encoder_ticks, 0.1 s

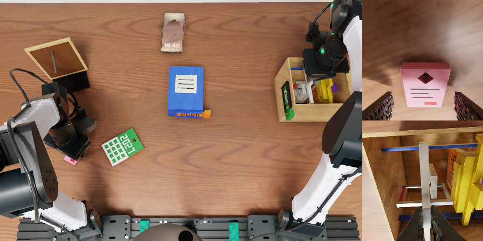R joints -12 118 107 -80 -1 -13, 386 -332 151, -2 0 -100, 1 -100 0, 8. L joints 14 98 48 -48 -7 43, 214 335 26, -18 9 -98, -46 -89 0, 58. Camera 3 20 883, 34 0 -94, 0 -100 0
1917,3385,3267,1137,2036,1904,8,2206,3166,2598,1503,1966,2532,58

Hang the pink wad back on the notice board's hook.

1918,3360,3206,1182,2040,1906,0,2208,3174,2590,1515,1965,2540,58
